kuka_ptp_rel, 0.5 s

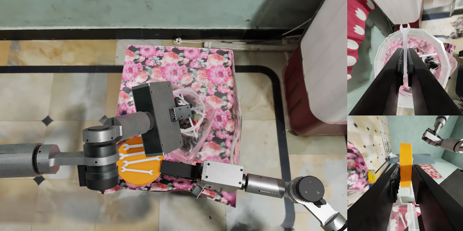R joints 129 -65 -108 -87 -57 -41 1, 341 -54 217, 18 98 -2, 1 2 100, 19. L joints -6 87 -17 -70 -41 62 -10, 477 -97 235, 40 -47 -79, -91 -19 -35, 6. Camera 240 -89 917, 31 3 -95, 1 -100 -3

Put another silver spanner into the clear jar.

R: GRIP(0.0)
L: PTP_REL {A1 -7.82, A2 7.51, A3 7.08, A4 19.14, A5 -17.21, A6 1.88, A7 31.68}
L: GRIP(1.8)
